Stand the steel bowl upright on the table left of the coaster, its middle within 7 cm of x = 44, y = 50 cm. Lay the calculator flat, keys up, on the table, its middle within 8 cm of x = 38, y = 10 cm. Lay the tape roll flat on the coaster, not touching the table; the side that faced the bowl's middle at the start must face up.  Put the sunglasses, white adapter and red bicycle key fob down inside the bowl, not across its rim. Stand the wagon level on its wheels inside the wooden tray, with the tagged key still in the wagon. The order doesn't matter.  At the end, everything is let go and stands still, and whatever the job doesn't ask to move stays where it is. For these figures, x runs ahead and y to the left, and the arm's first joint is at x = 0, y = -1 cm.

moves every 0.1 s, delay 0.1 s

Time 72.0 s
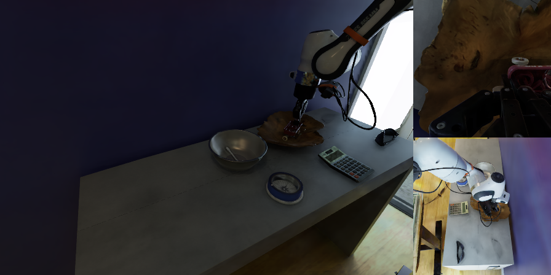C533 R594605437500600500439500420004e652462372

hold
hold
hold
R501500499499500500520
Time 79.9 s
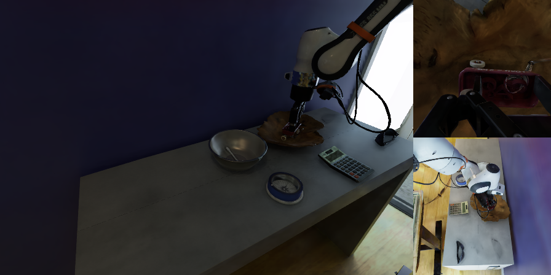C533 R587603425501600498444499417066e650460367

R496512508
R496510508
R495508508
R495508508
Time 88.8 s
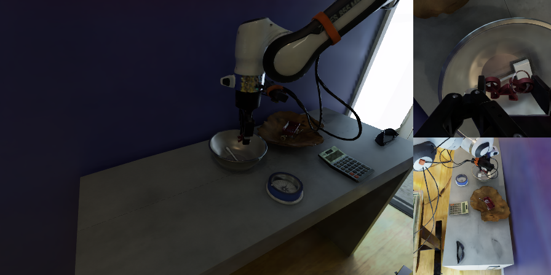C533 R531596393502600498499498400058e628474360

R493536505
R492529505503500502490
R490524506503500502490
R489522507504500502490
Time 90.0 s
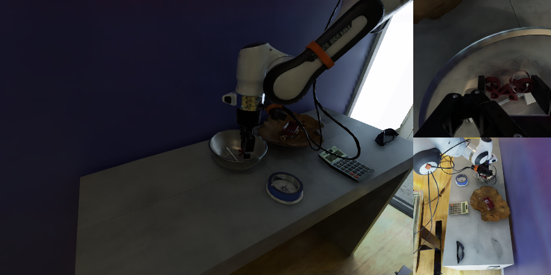C533 R532609392501600498499498400058e626480361

R492507505
R495504503
R498501502
hold
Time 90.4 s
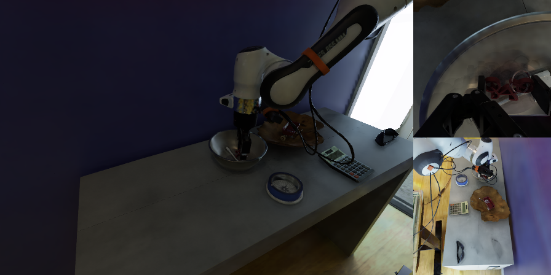C533 R529612393501600500499500400058e624483361

R501498500
R502498499
R502498499
R502498499
R502498498
R502498498
R502498498
R502498499
R502498499
R502498499
R502498499
R502499499
R503499498
R503499498
R503500498
R503499498499500500514
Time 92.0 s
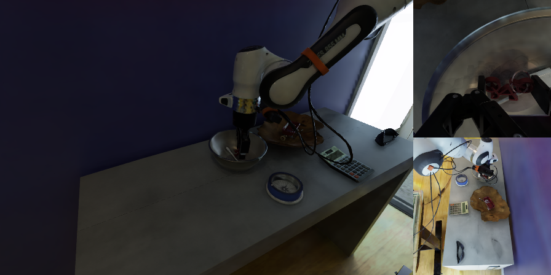C533 R529611394500600500498500400058e624483361

R502499499500500500511
R502499499500500500511
R501499500500500500505
hold
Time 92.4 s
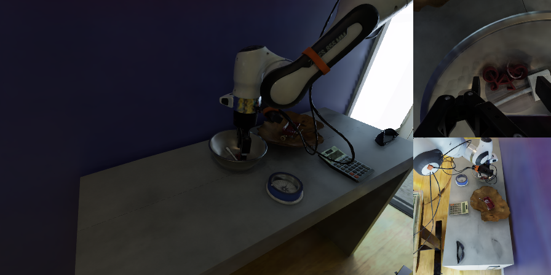C533 R530611393501600500499500400069e624482361

hold
hold
hold
R500491501500500500462
R499481501500500500462
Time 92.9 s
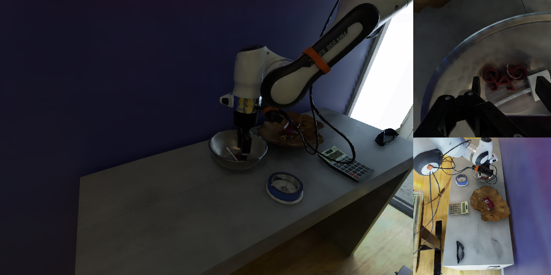C533 R530611393501600500499500400068e625482361

R500470500499500500465
R500463499499500500475
R504447498499500500485
R507435497499500500495
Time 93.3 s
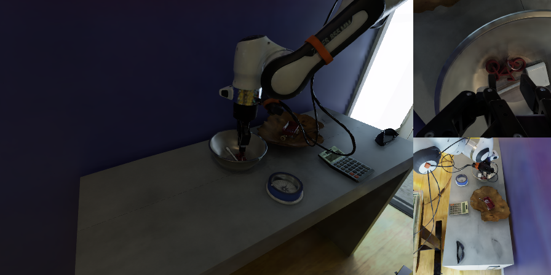C533 R529603395500600501498501400033e627478360

R530442499499497500500
R552454502500494500500
R576476505501490500500
R591493506502489501500
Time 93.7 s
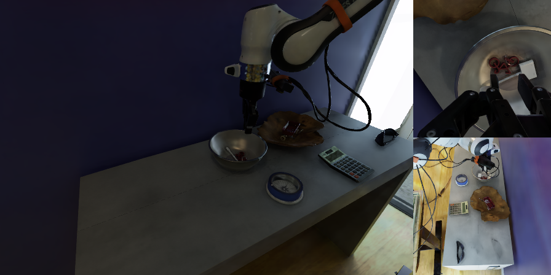C533 R536587397501600503500503400030e634466359

R593501506503488503500
R592504505503487503500
R591502505504487503500
R590500506505486503500
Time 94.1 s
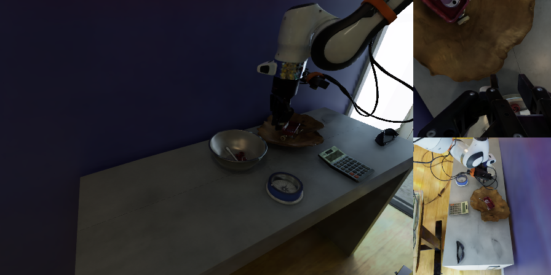C533 R563588402500600504509504401030e648453357

R590498507506486503500
R590498508506486504500
R586497510506486504500
R583497511506487503500
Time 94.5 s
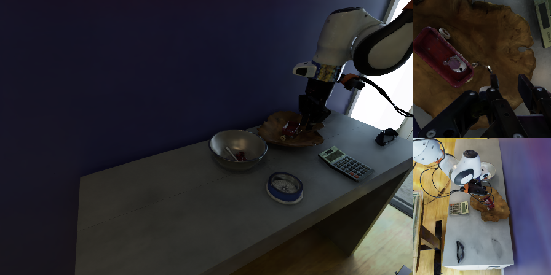C533 R594590406498600508521508403030e661444354

R583497513507487503500
R583498514507486503500
R581498515507486503500
R580498516507486503500
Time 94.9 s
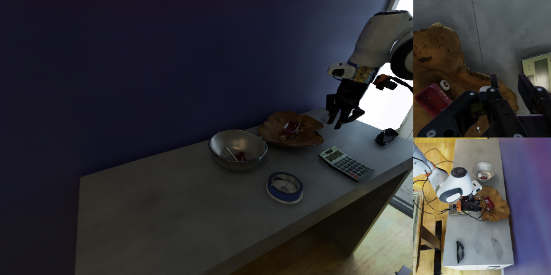C533 R617592409495599511530512405030e670440351

R569498515506488503500
R559497515506489503500
R547497514506490503500
R540497514505491503500
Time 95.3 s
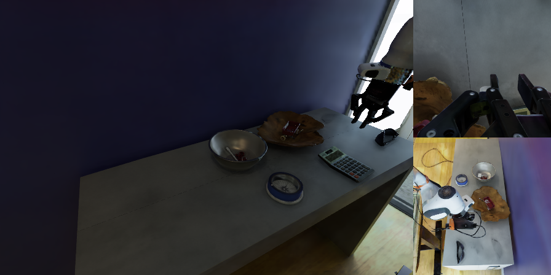C533 R641593412493599514539516409030e678438349

R540497515505491503500
R543497517505492502500
R549498519506491502500
R553499520506491503500
